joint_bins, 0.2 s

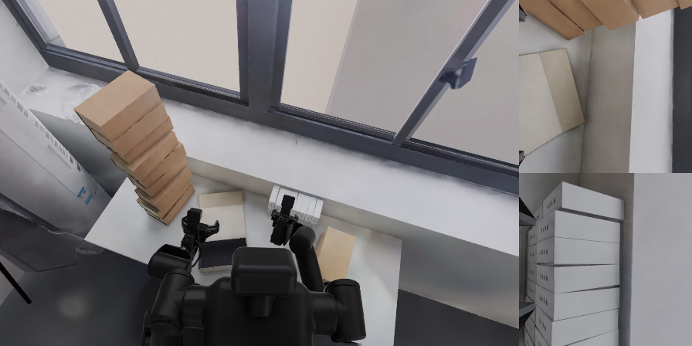R joints -3 -3 18 -124 -62 60 -80, 425 -106 151, 65 -17 -74, -25 -97 0, 72. L joints 21 13 11 -161 23 80 6, 359 235 221, 81 -9 -58, -13 -99 -4, 107. Camera -84 15 1325, 52 0 -85, 5 -100 3

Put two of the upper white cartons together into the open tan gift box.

122 114 137 136 119 111 127 172 128 128 128 128 128 128 128 255
